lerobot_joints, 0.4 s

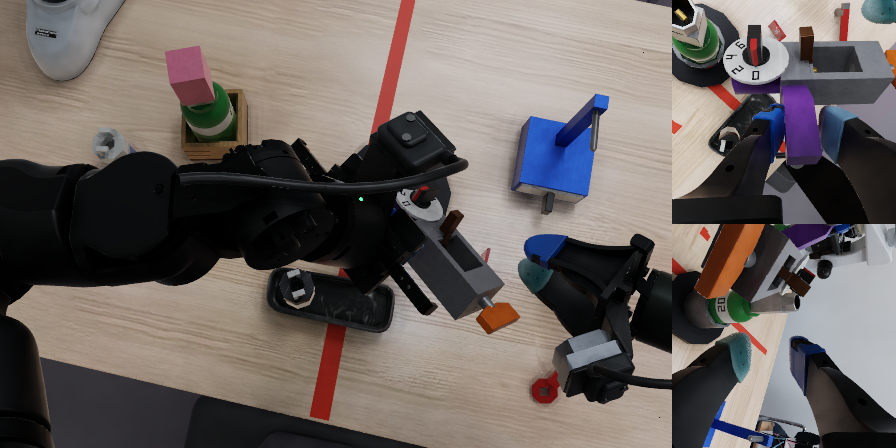R joints 2 71 -21 101 -36 9 53, 243 -134 245, 41 82 -39, 41 22 89, 26. L joints -62 -30 65 116 -75 28 71, 235 -19 263, 9 -44 -89, -66 -70 28, 18. Camera 128 11 821, 19 4 -98, 19 -98 0
{"right_j1.pos": 1.8, "right_j2.pos": 70.7, "right_j3.pos": -20.8, "right_j4.pos": 100.9, "right_j5.pos": -36.0, "right_j6.pos": 8.9, "right_j7.pos": 52.8, "right_grip.pos": 29, "left_j1.pos": -61.5, "left_j2.pos": -30.1, "left_j3.pos": 64.6, "left_j4.pos": 115.9, "left_j5.pos": -75.3, "left_j6.pos": 28.2, "left_j7.pos": 70.8, "left_grip.pos": 20}

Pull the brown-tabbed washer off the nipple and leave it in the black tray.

{"right_j1.pos": 23.0, "right_j2.pos": 65.1, "right_j3.pos": -27.9, "right_j4.pos": 101.9, "right_j5.pos": -58.5, "right_j6.pos": 9.6, "right_j7.pos": 66.3, "right_grip.pos": 28, "left_j1.pos": -61.5, "left_j2.pos": -30.1, "left_j3.pos": 64.6, "left_j4.pos": 115.9, "left_j5.pos": -75.3, "left_j6.pos": 28.2, "left_j7.pos": 70.8, "left_grip.pos": 0}
